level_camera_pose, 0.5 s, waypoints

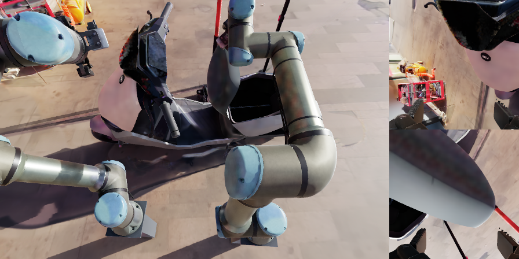R 175 522 789, 13 78 61, -63 -41 66, 87. L -337 358 512, -30 59 75, 23 81 -54, 88. Camera 1568, -1 84 54, 100 1 0
R544631447513578561437459566087 L416589378470559575523581446088

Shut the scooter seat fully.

R519622430504576564417466545087 L416590378
